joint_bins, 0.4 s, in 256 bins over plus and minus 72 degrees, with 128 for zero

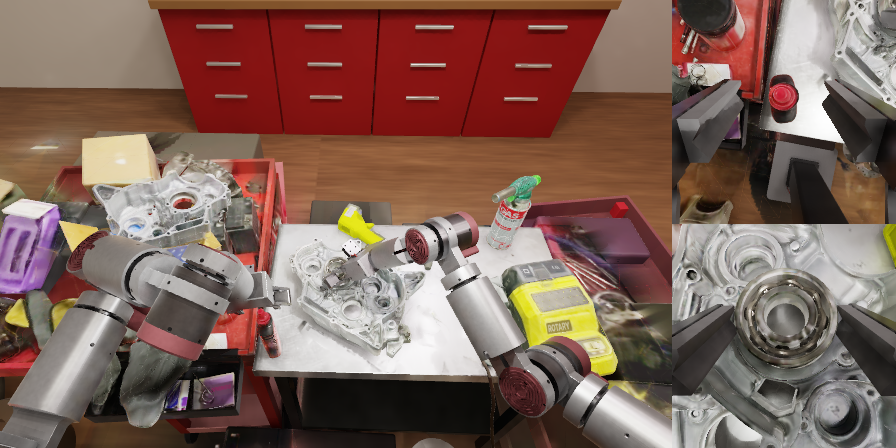R joints 165 -114 -73 -36 -10 74 -17, 536 71 74, 42 40 -81, 70 -72 1, 68. L joints -4 81 -26 -109 -81 123 -121, 368 219 183, 37 7 -93, 19 -98 1, 58. Camera -7 45 857, 66 4 -75, 4 -100 -1

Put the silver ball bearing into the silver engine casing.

128 130 124 129 132 128 129 169 128 128 128 128 128 128 128 185
